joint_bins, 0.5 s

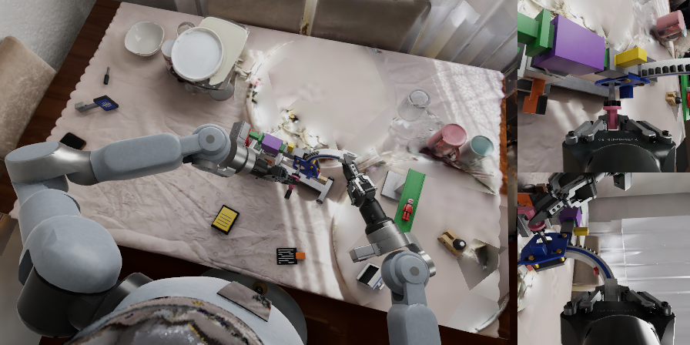R joints -72 52 9 109 -56 21 -2, 484 -55 231, 67 74 -4, 6 0 100, 20. L joints 44 -34 20 -110 -130 28 -31, 414 41 105, 27 -67 -69, 6 -70 71, 16. Camera 100 -12 1011, 31 16 -94, 46 -89 0

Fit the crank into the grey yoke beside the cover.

128 128 128 128 128 128 128 23 115 129 141 134 125 126 132 0
